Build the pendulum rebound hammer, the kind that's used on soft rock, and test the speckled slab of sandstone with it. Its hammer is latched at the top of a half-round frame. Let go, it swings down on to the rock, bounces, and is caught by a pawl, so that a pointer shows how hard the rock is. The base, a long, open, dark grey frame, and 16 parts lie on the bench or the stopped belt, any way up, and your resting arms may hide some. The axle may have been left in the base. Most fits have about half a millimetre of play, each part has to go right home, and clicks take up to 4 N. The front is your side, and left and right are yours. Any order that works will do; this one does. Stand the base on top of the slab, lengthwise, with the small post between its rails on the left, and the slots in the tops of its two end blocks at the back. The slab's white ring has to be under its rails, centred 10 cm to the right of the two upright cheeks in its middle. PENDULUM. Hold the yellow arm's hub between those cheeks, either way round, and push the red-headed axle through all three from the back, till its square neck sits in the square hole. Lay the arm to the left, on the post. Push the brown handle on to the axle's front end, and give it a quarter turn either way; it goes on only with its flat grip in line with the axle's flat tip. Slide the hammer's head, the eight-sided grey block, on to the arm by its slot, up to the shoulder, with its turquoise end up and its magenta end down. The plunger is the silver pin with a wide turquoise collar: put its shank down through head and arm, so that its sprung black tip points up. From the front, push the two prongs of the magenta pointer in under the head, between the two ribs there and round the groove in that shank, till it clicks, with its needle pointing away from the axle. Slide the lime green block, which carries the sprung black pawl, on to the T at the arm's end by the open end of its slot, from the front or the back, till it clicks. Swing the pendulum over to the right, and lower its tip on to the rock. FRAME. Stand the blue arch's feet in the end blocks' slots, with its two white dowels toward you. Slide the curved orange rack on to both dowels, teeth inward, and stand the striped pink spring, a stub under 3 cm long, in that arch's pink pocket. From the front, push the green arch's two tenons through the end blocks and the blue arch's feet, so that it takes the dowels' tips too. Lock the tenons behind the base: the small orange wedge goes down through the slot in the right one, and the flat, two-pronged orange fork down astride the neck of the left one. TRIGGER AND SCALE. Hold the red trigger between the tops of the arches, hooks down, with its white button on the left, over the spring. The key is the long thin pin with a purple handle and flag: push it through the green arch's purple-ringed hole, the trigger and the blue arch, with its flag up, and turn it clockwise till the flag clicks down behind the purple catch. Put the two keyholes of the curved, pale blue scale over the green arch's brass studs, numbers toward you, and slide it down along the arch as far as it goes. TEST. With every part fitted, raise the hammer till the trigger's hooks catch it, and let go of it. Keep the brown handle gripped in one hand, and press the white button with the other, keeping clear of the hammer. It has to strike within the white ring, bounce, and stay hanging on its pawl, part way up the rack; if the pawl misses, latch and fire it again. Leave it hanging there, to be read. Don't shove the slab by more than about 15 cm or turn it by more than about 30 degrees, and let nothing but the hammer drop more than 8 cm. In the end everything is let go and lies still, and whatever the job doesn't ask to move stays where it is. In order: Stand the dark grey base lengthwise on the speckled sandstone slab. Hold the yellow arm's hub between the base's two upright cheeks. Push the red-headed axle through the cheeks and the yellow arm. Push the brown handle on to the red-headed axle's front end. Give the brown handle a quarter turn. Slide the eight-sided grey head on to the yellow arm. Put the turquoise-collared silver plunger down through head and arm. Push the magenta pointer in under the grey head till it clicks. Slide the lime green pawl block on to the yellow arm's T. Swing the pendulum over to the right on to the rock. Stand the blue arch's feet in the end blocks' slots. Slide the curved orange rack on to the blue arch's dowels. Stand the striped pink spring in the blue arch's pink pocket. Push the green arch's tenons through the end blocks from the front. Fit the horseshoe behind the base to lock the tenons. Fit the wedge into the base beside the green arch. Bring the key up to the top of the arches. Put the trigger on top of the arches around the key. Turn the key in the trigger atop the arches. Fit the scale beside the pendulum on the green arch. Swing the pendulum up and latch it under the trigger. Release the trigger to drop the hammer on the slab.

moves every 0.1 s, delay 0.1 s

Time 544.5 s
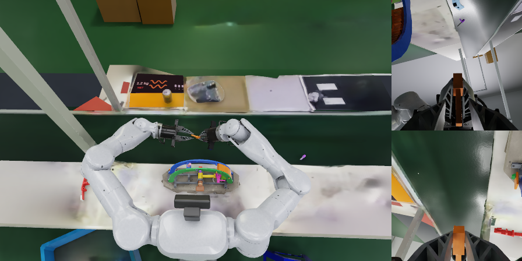C557 R497751404434571525487522403009e592724332 L493745404597522492513478597021e402695345

L508502499
L507502498
L504502499499500500479
L502502499499500500479
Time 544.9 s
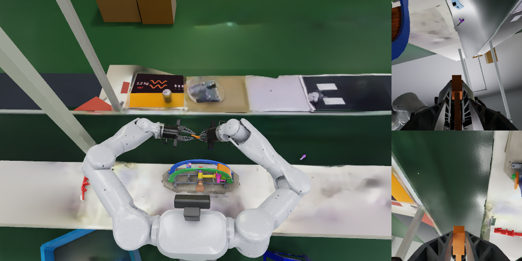C557 R497751404434571525487522403009e592724332 L495746404597522492513478597009e403695346

L501501499500501500491
hold
hold
hold
